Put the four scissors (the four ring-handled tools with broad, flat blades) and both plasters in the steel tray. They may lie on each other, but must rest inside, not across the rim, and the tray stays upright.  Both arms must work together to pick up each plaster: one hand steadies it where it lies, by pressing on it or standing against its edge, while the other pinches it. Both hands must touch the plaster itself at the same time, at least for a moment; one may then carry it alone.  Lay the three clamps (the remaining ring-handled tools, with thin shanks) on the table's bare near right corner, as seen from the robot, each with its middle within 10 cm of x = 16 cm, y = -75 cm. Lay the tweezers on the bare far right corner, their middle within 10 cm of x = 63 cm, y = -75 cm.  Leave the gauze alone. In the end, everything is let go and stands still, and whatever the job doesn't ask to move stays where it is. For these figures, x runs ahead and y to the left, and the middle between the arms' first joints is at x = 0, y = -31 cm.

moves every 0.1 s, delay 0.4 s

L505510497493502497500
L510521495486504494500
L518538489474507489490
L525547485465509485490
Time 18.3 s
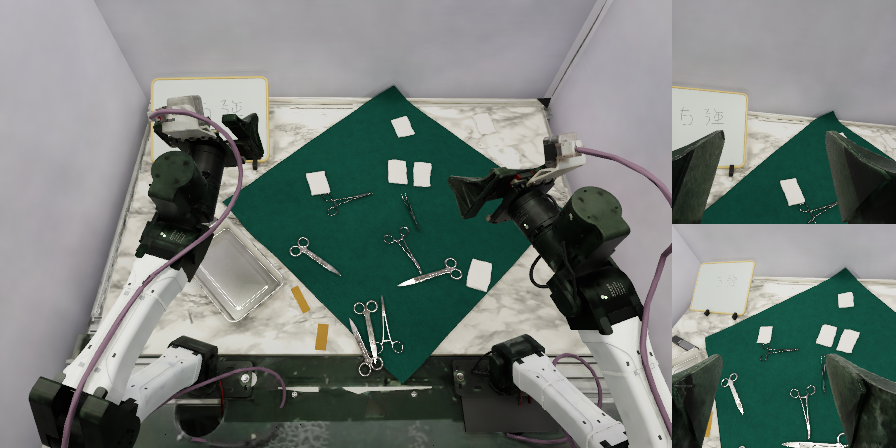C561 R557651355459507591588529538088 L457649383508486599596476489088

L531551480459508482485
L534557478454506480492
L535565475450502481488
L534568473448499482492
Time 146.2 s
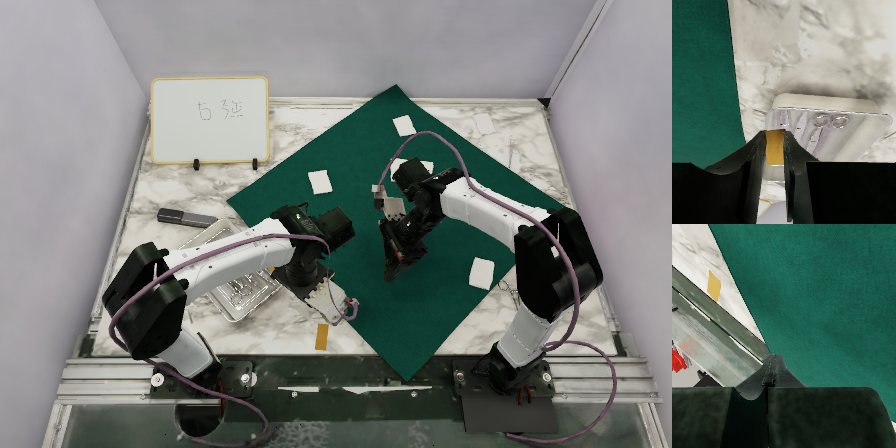C561 R527723340449582475576557531000 L477723337499600500440500420017

L464517492500457500500
L473527492501470499500
L488531494502485499500
L497532498503492498500
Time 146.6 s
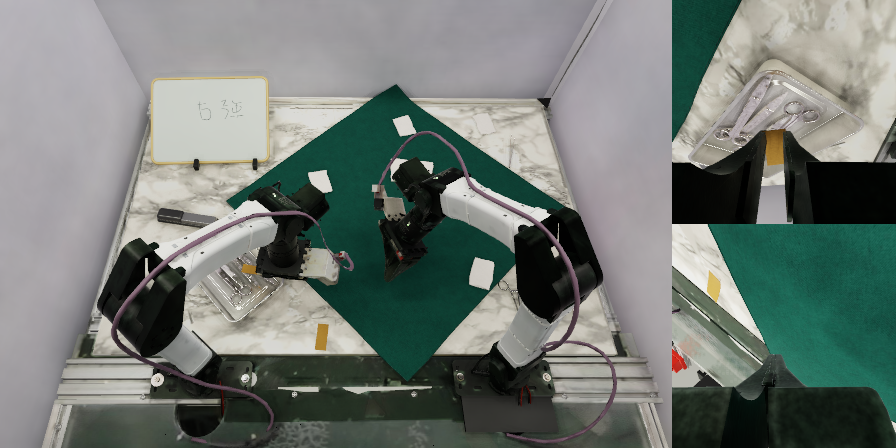C561 R527723340449582475576557531000 L466724341498600500489499401017

L501526503504496498500
L501524504503497498500
L500517503502498499500
L499511501
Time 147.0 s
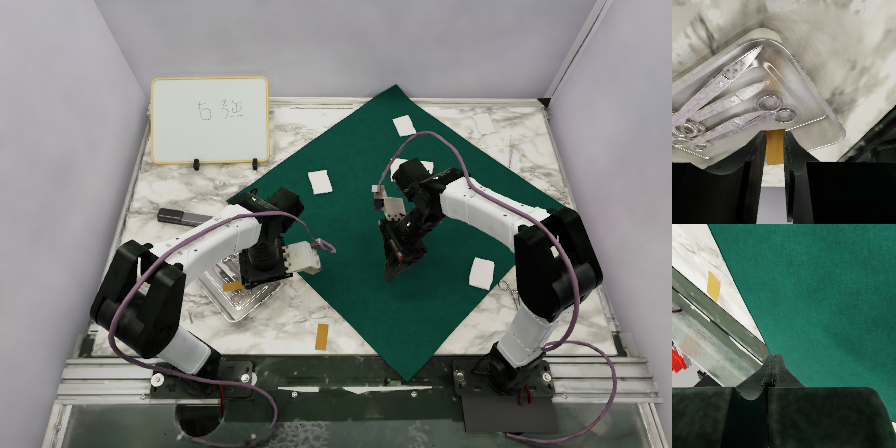C561 R527723340449582475576557531000 L457731338496600496519497402017

L498505500501498500514
L497504498500498500510
L496504496499498501507
L496504496
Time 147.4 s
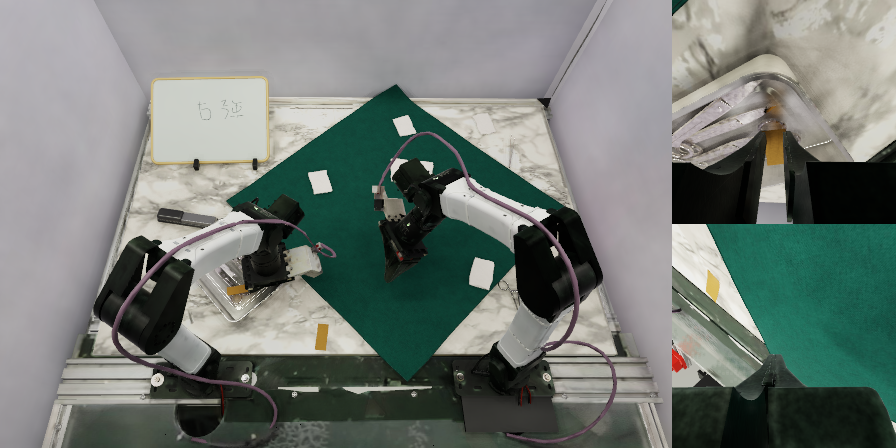C561 R527724339449582475576557531000 L458737339498600499520499402017

L496503496
L497502498
L498501499
hold
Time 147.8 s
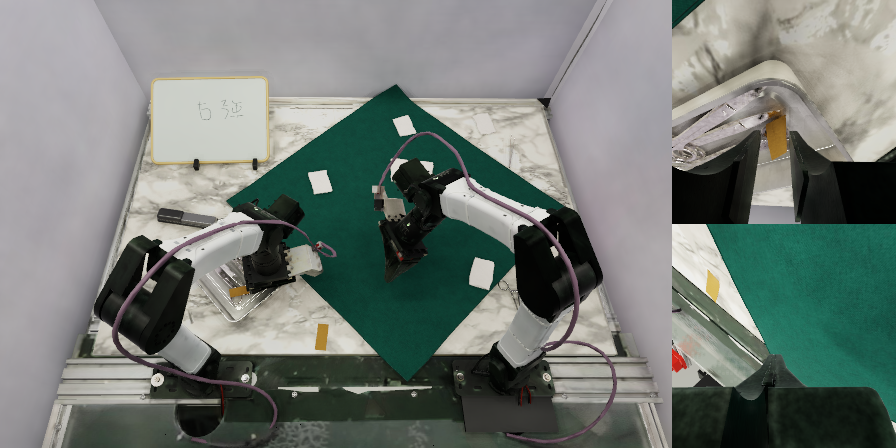C561 R527724339449582475576557531000 L458738339499600500520500402027

hold
hold
hold
R500500500500500500490 L500479500
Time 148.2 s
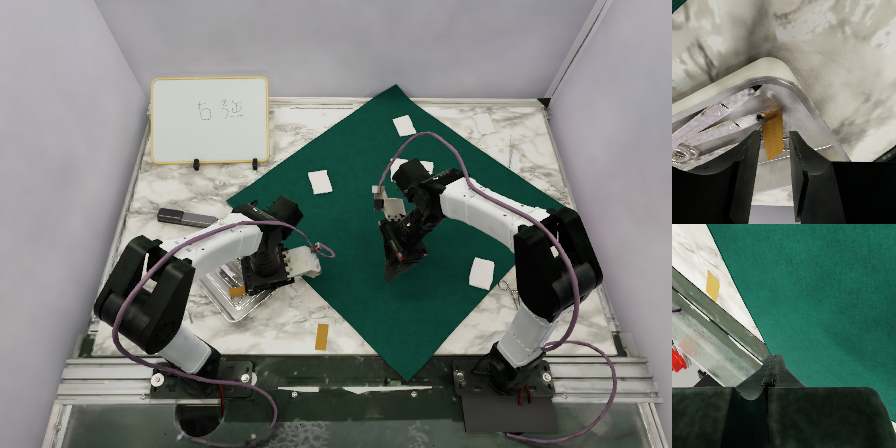C561 R527724339449582475576557531000 L458738339498600499522499402027

L500459500
L507454500501506500500
L515454500503511499500
L527469492502527499500
L538480486500542500500
L547486485500553500504
L551487488501557499500
R491500494502492503500 L549490486501559499511
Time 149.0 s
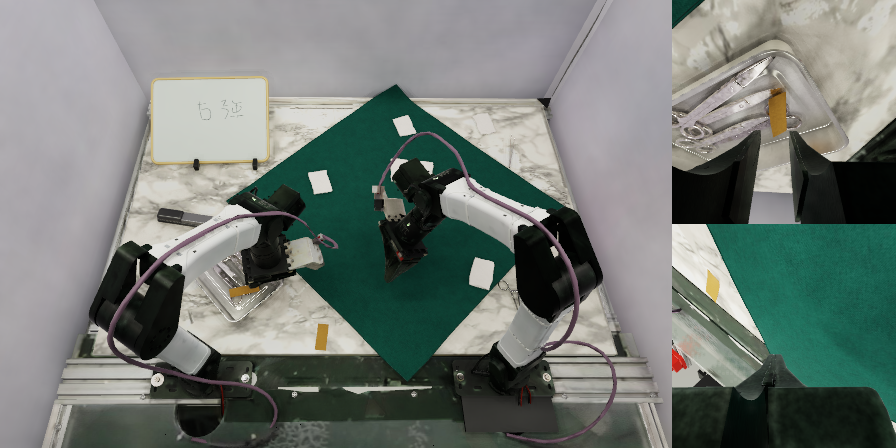C561 R527724339449582475576557531000 L460729339499600500518500402027

R482500488505485505500 L546493482501559499509
R467501479509472510500 L541493475501560499506
R456500474513463515500 L539494471501560499500
R449497473515457520500 L533495464501561499500
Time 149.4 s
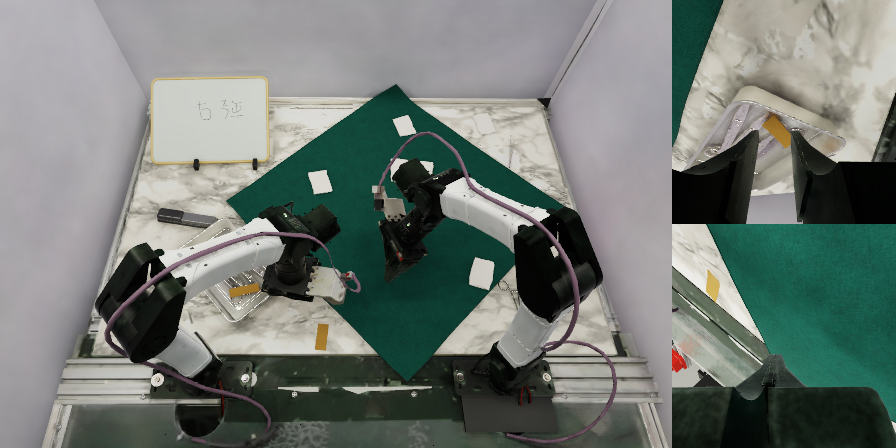C561 R527724339449582475576557531000 L473727333498600499470499404031

R444493476516455524500 L528496459501561499500
R441491477516454528500 L523498455501558499500
R441491476515454529500 L520499453501555498500
R445493476512457528500 L516503466501544497500
